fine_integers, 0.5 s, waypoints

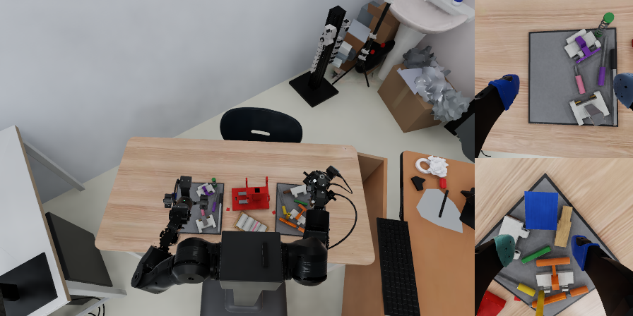R 348 -304 114, 19 -22 -96, -73 -68 1, 56. L 279 237 195, 62 5 -78, -2 -100 -7, 95. Camera -111 17 1246, 47 2 -88, 2 -100 -2
34754,-30365,11364,27411,-11922,3966,5594,27926,23694,19467,-29063,648,-10125,9480

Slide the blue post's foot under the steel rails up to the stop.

35678,-30427,10267,27419,-12553,3752,5622,27925,23690,19469,-29065,652,-10146,9480
